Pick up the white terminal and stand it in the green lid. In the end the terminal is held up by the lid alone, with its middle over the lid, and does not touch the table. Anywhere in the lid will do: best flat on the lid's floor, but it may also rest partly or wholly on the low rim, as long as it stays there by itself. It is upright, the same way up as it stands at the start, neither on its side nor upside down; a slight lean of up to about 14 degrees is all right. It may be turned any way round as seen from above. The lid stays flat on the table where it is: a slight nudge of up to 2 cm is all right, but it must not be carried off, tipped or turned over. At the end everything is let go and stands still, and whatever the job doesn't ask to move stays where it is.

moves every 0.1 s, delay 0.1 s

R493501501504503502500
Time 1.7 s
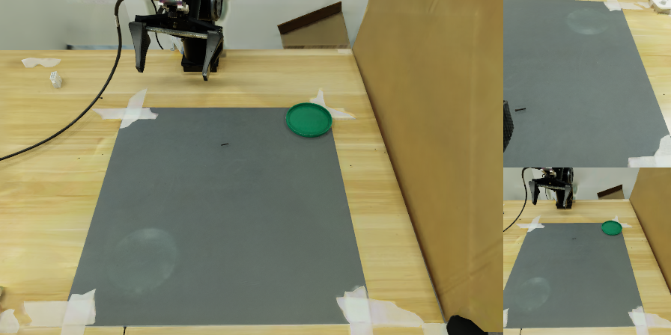C553 R468587364490543410401491506100

R487502503509506503500
R478502505515508505493
R473501507519509507493
R469501508522509507489
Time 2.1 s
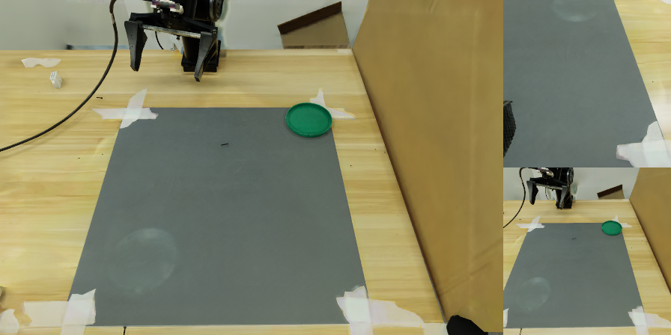C553 R463588365482554418402487513094

R467502510524508506492
R469503511524506504487
R476502508517501502490
R475501508517500499495
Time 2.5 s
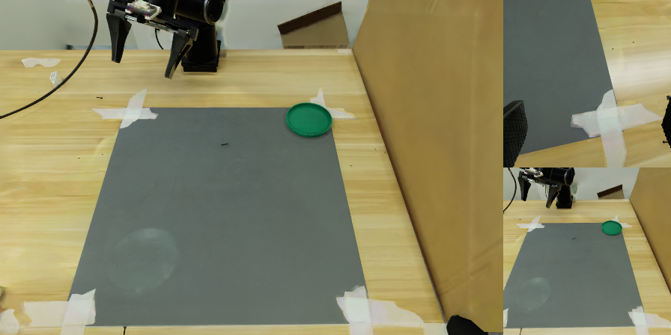C553 R452589369471571437404477518078

R470501509518498497491
R464502511520498495491
R470502510515497495495
R470503512512496494490
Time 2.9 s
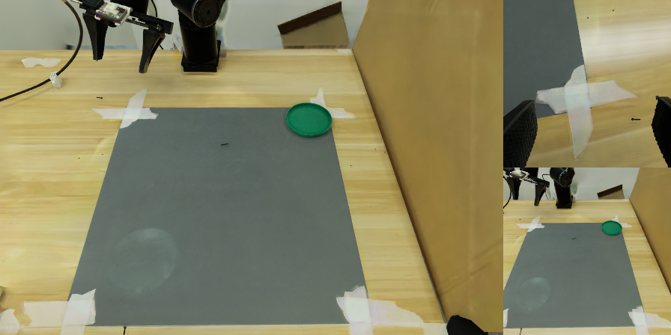C553 R443589372474583450404478514069

R468505515512496493491
R464506517512495492495
R474504513508496494500
R475506516507495494492
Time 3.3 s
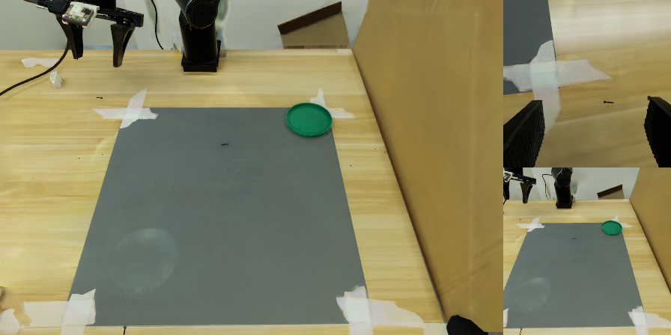C553 R432591376481590461402484509060

R473509519507494493492
R468510522507493492500
R475508518506494493500
R475509519505494494495
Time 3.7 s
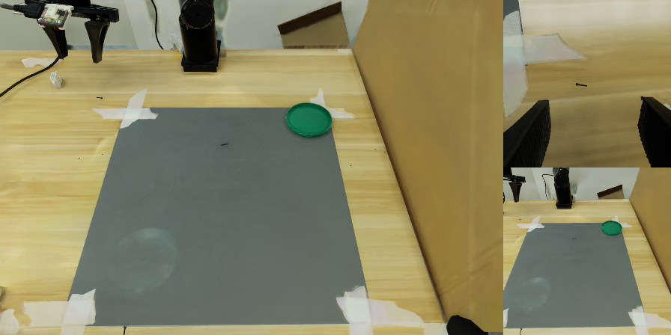C553 R422593382490594466401490504052

R473511521504494494495
R470513524504493493500
R477511519503494494500
R480510517502494496500
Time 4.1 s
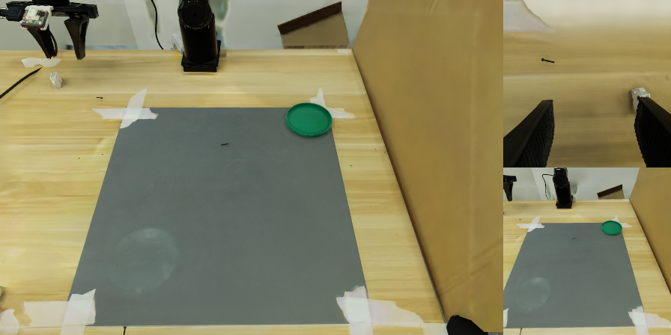C553 R412597388497595470400496499048

R482509514502494496500
R483509513502494497500
R486508512502495497500
R490506510501496497500
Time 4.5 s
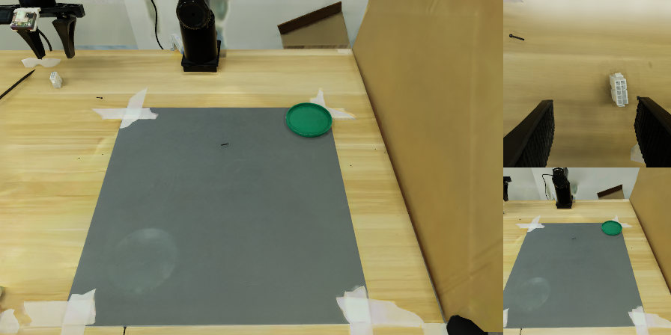C553 R405600392501596471400499494048

R492505508501497497500
R494504506501497498500
R495504506501497498500
R495504506501497498500
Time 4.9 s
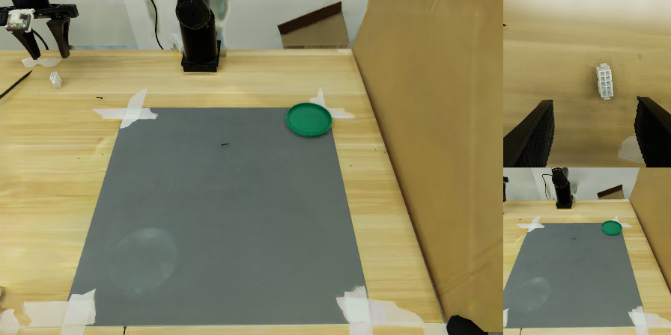C553 R401601394502596472400500491048

R495504506501497498500
R495504506501497498500
R497503505501498498500
R500502504
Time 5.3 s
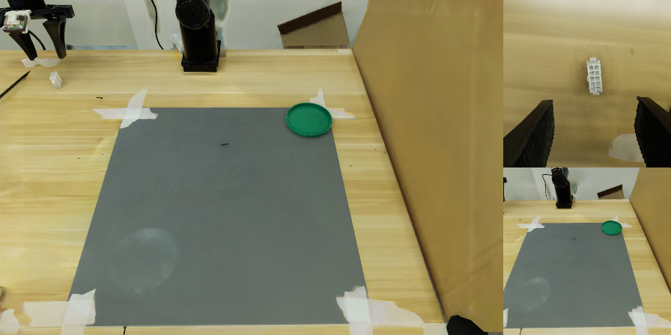C553 R399602395503596473401500490048

R502501503
R502501502
R502501502
R502501502
R502501502
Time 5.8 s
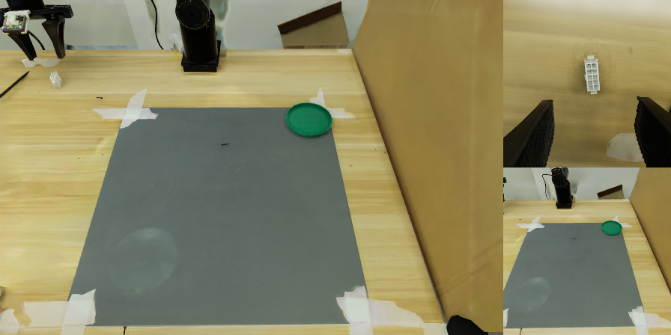C553 R399602395504596473401501489048

R501501502
R500500501
hold
hold
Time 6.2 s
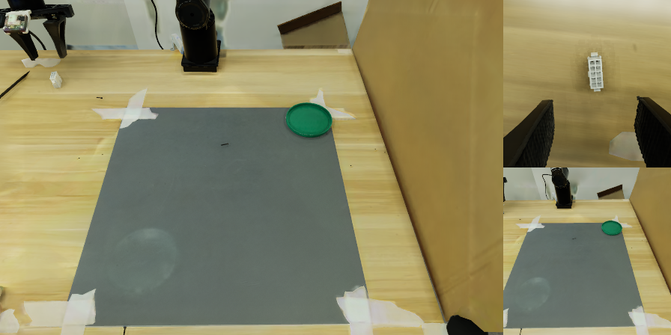C553 R399602396505596474401502489048

hold
R500509496500497500500
R500517493500494500500
R500519491500494501500
R500518491500496501500
R499516492
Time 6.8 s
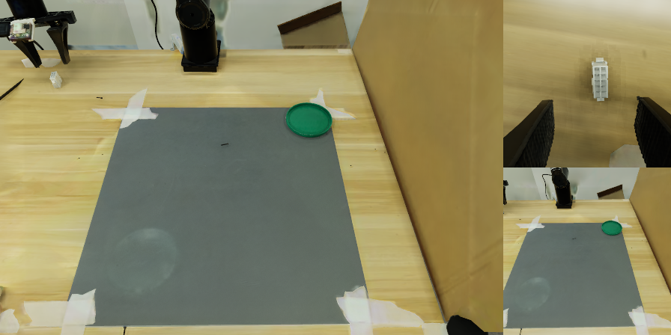C553 R400607395507596474401503483048

R500514492499499501500
R500513492
R500510493
R499509494
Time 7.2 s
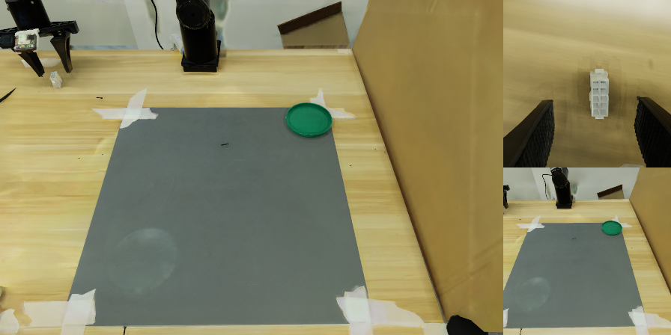C553 R400611394508596474402503481048

R499509494
R500510494
R500509494
R500506495
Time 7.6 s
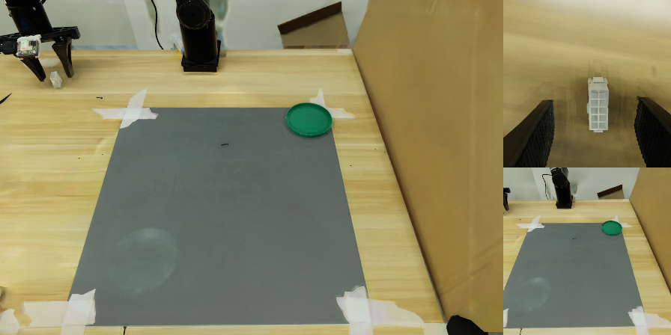C553 R400613393508596474402503481048

R500503496
R500502496
R500502496
R500502497
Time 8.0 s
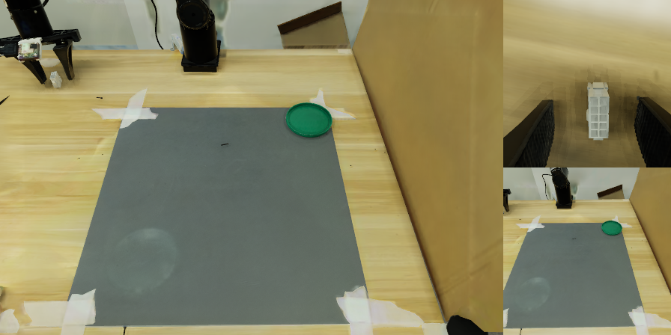C553 R400614392507596474402502481048

hold
hold
hold
hold
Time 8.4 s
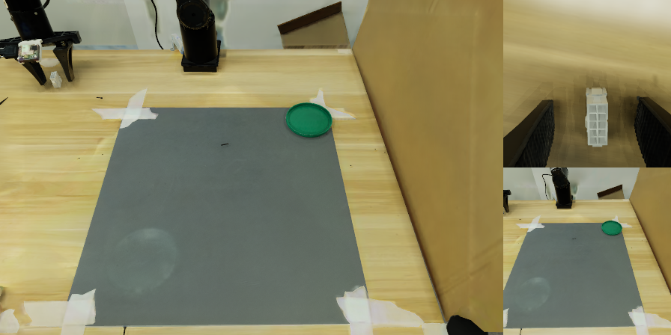C553 R400614392507596474402502482048

R501500500500500500460
R500500500500500500460
R500500500500500500467
R500499500500500500487
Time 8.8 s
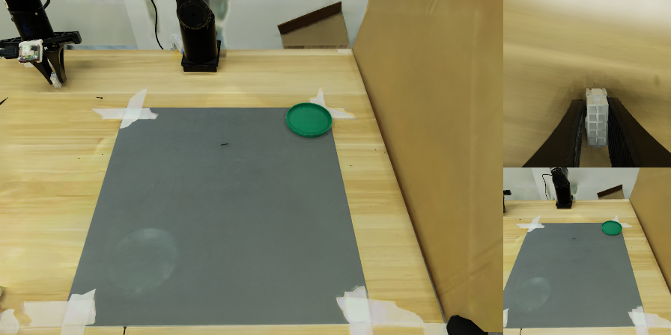C553 R400614392507596474402502482012

R500499500500500500491
R500499500500500500491
R500499500500500500491
R505496495
R510491490500499500491
R520488482500498500491
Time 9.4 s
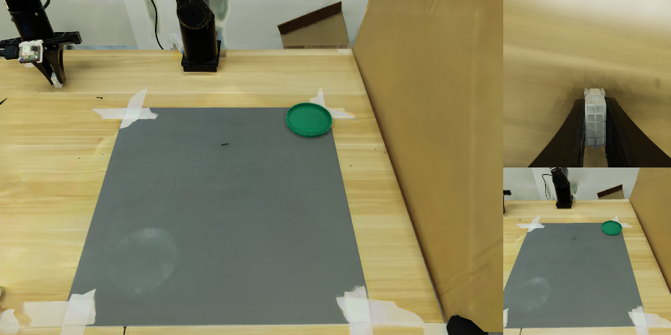C553 R400614391507596474402502481010

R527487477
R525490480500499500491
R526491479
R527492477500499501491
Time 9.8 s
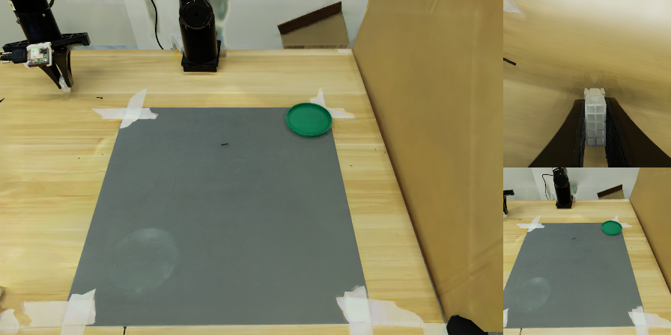C553 R409611384508596474403502477010

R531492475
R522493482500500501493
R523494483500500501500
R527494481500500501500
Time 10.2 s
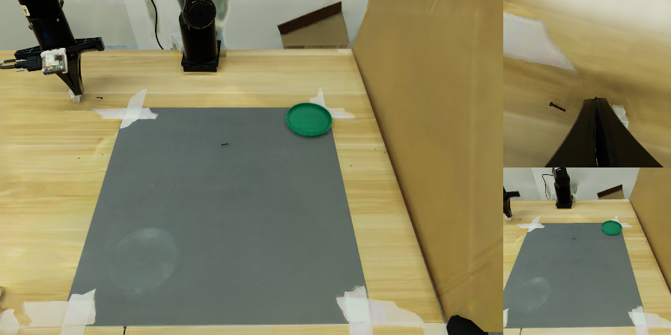C553 R418609377509596475403502474000

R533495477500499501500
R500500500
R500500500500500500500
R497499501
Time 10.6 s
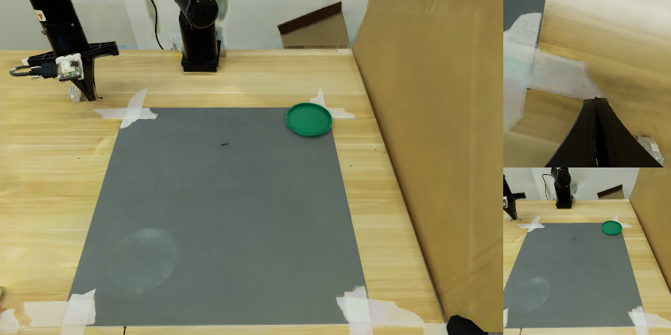C553 R425608372509596476404503473000

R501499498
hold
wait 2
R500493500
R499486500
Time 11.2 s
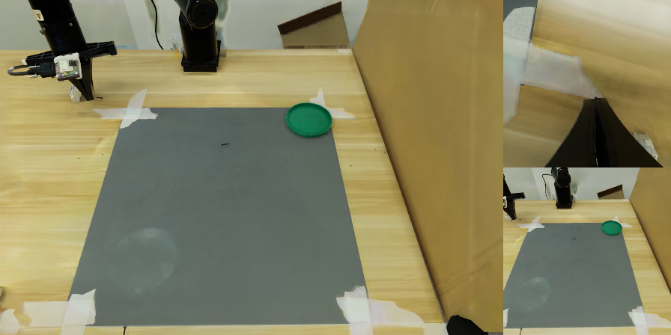C553 R425608372509596475404502472000

R490484508499504502540
R482485515499507502540
R478488519500508502534
R485492514500505501514
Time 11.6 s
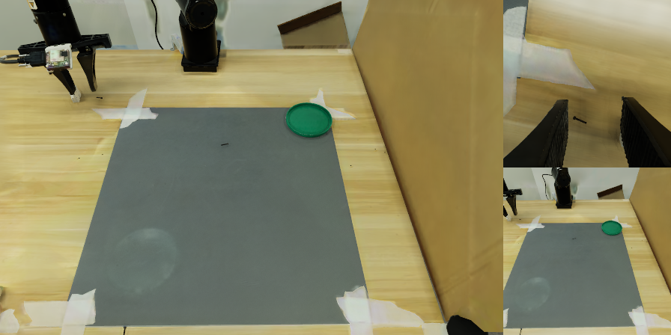C553 R421604374506596473402501478036

R488494513501504501500
R490496513501504500500
R489496513501504500500
R490497512501504500500
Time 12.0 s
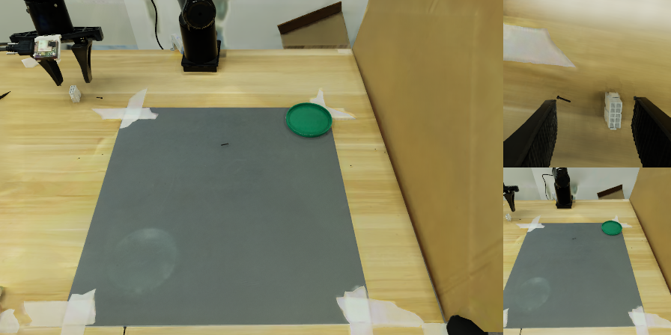C553 R417602378503596473401499485044

R492498511501503499500
R495499508
R496501508
R496502508501501498500
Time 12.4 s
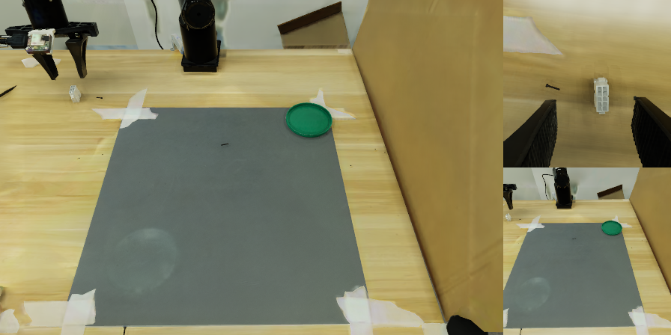C553 R414602380502596473401499489044

R495503509501502498500
R495503508501502498500
R497502506
R498501505
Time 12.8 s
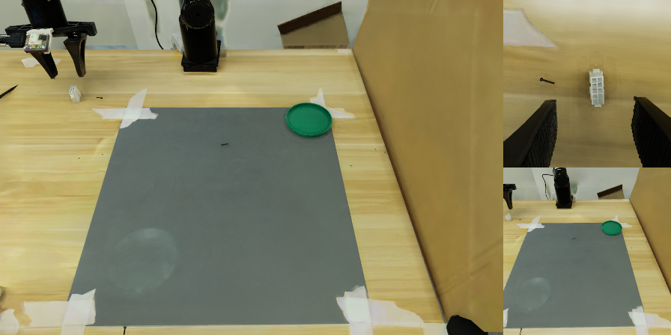C553 R413603382502596473400500491044

R499500504
R499500504
R500500503
R500500503
R500501503
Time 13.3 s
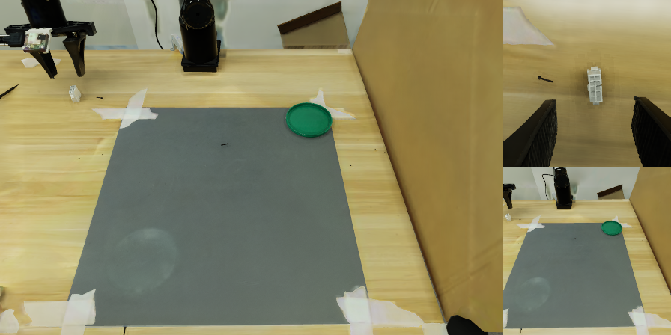C553 R413603382503596473400501492044

R500501502
hold
hold
hold
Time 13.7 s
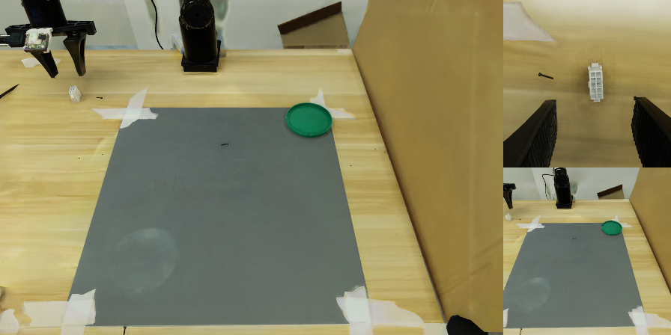C553 R413603383503596474400501491044

R500509498500498500500
R499516497500497499500
R499518497500497500500
R499517495
R499515494
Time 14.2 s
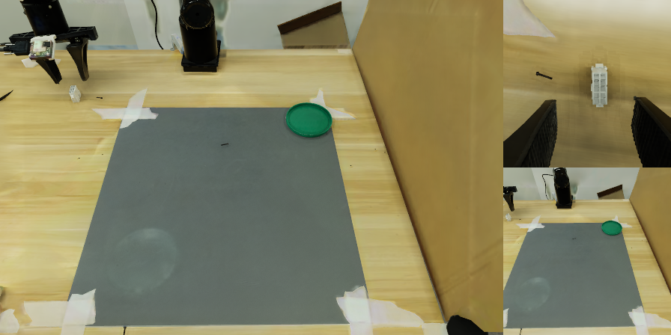C553 R413607383506597475401503487044

R499513494499500501500
R500512495
R500509495
R501509495
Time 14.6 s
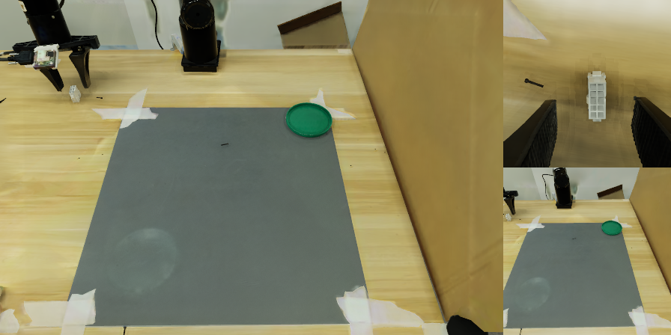C553 R413611382506597475401503487044

R501509495
R501510495
R501507496
R500505497
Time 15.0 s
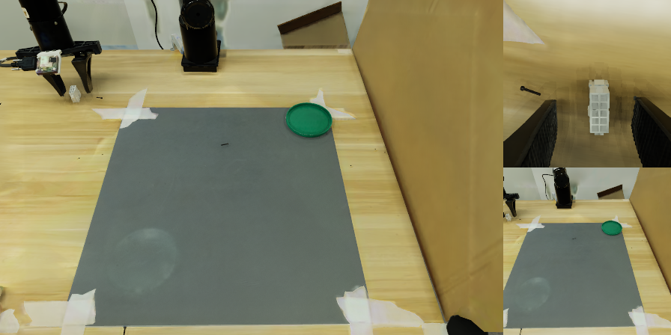C553 R413613382506596475401503486044

R500503497
R501502497
R501502497
R501502497
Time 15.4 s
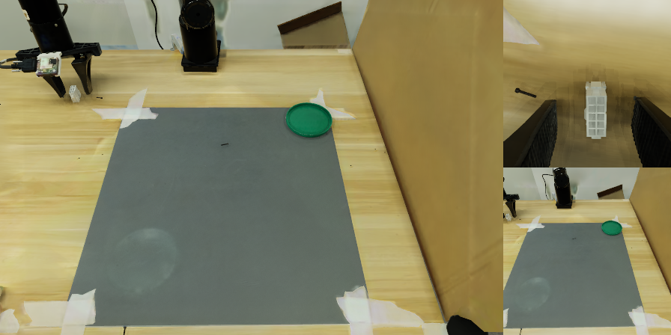C553 R413614382506596474401503486044

R500501498
hold
hold
hold
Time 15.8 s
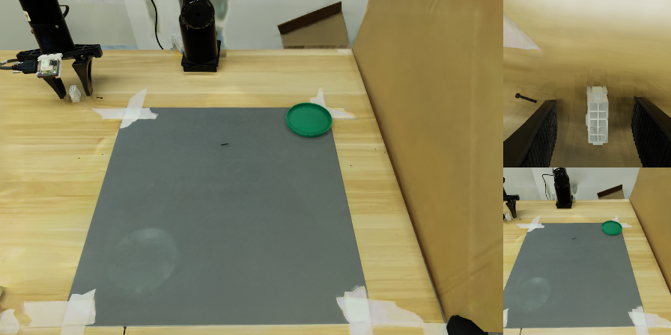C553 R413614381505596474401502487044

hold
hold
R501500500500500500460
R501500500500500500460
R500500500500500500471
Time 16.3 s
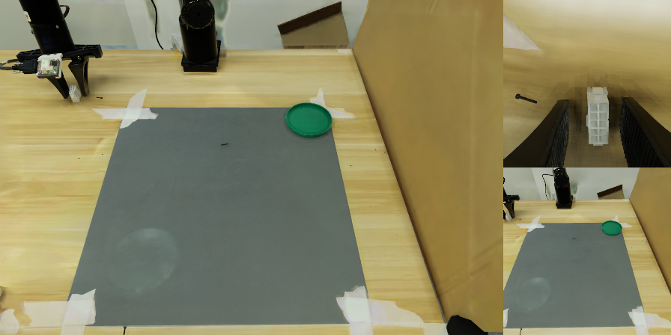C553 R413614381506596474401502487020

R500500500500500500490
R499500500500500500491
R499500500500500500491
R505496496
R510491492500499500491
R520488484500498500491
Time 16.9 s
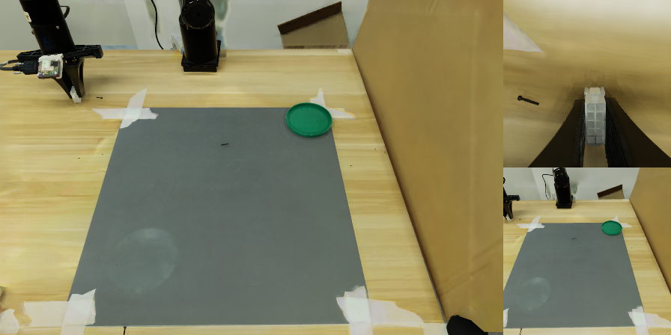C553 R414614380506596474401502487010

R529486480500497500491
R527490484
R530492485501497499491
R533492483501497499491
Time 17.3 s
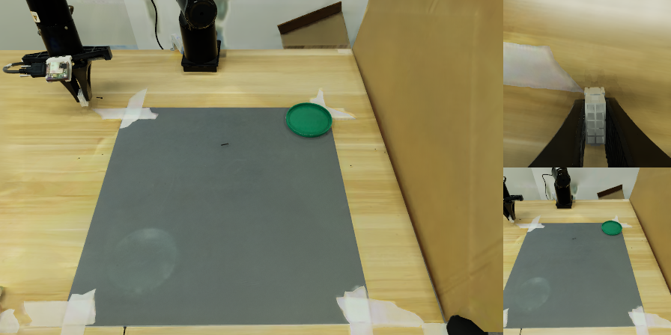C553 R421610374505596474401501484010

R537492480501496500491
R525494488
R525495489501498501491
R529495487501498501491
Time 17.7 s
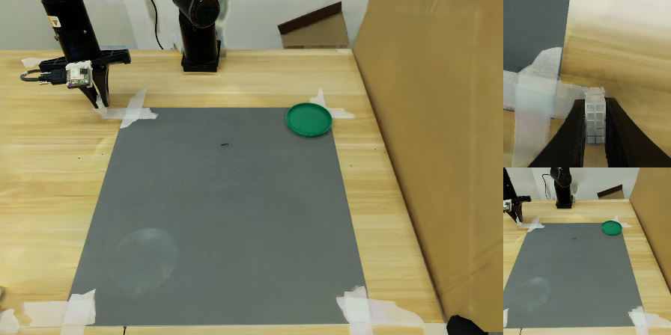C553 R433608367508596474402503480010

R535494484500497501491
R523496490
R524496491500498501491
R529496489500497501491
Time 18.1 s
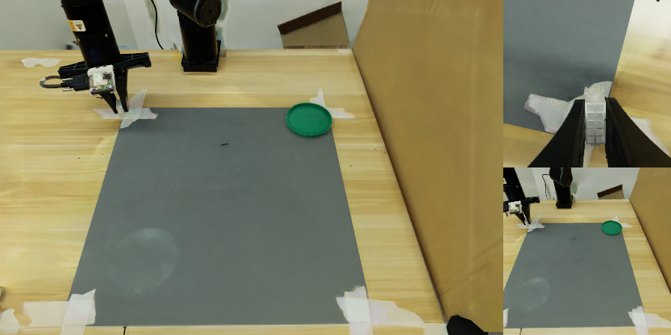C553 R442607363509596475403503477010

R536496486500497501491
R524497491
R524497493500498502491
R529497492500497502491
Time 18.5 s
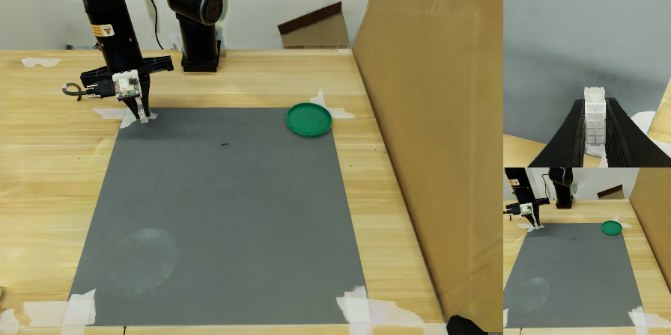C553 R453606359510596476404504473010

R537497490500497502491
R524498493
R524498495499499501491
R529497495499497502491
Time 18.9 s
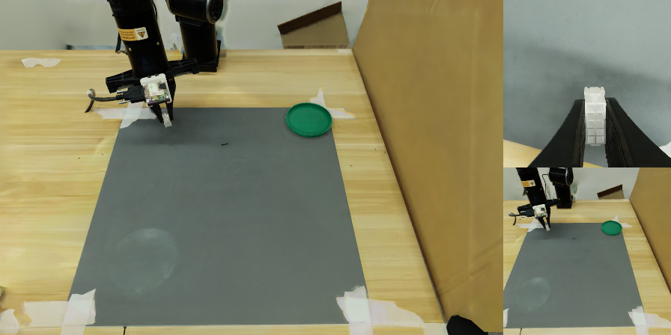C553 R464606357511597477405504470010

R538497494499497502491
R525497495
R525498496499499501491
R530498497498497501491
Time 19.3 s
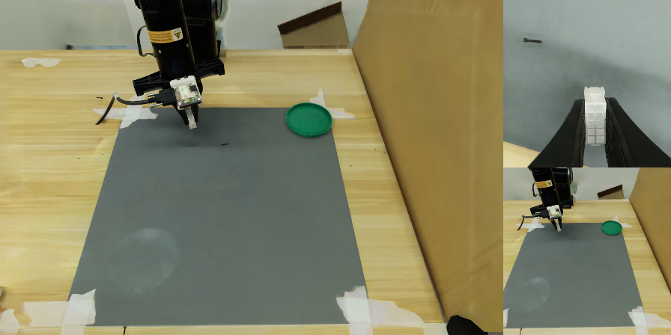C553 R475606355511597478406503466010

R538498497498496501491
R525498497
R525498498
R531498498498498501491
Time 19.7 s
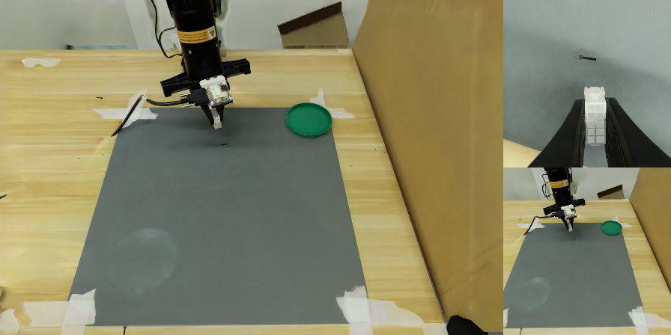C553 R485606356511597479407503463010

R539499499498497501491
R526498496
R527499497498498501491
R532499499498497501491
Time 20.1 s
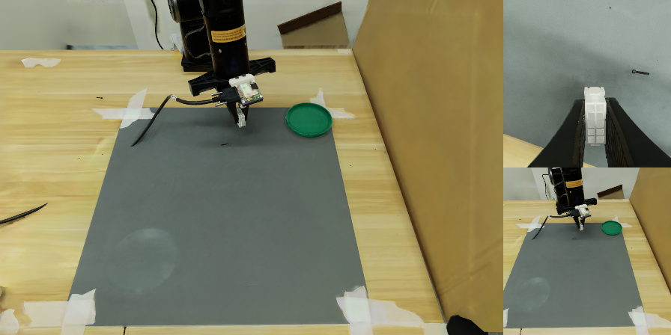C553 R496606357511597479409502459010

R540499501498497500491
R528498499
R529499500498498500491
R533500503498497500491
